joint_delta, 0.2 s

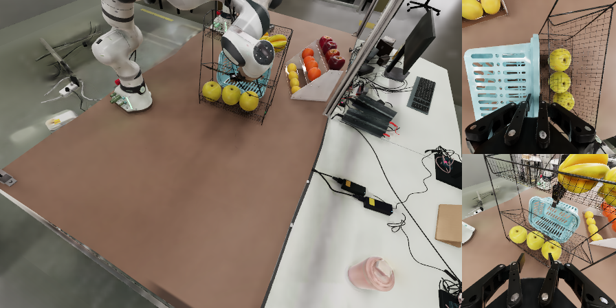R joints 6 21 -6 -95 36 89 -137, 542 -356 278, -38 54 -75, 78 62 5, 57. L joints -29 35 -30 -85 9 128 -59, 443 -81 236, -1 -26 -97, 5 -97 26, 22. Camera 862 -1146 877, -22 53 -82, 88 47 7

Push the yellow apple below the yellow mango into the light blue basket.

R491552490518549514522506 L483516517545513475473478
